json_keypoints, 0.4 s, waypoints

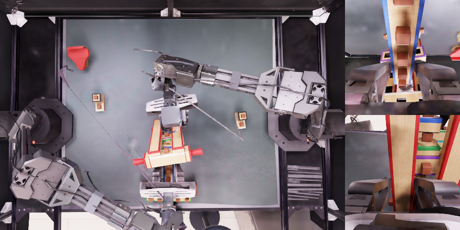R -14 -20 151, -77 -17 -61, -16 98 -7, 31. L -102 6 188, 78 -1 -63, 1 100 0, 31. Camera 0 -1 846, 4 -1 -100, -1 -100 1
{"right": {"points": [78.6, 0.7, 224.5, -10.1, -45.0, 153.2, -18.4, 5.0, 149.5]}, "left": {"points": [-195.5, 7.1, 263.8, -102.2, 31.6, 188.0, -102.6, -19.5, 188.2]}}

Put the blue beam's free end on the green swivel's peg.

{"right": {"points": [79.6, 0.5, 224.5, -11.7, -29.7, 152.1, -14.9, -10.0, 150.6]}, "left": {"points": [-192.5, 8.7, 262.6, -99.0, 18.5, 187.3, -99.1, -1.5, 187.2]}}
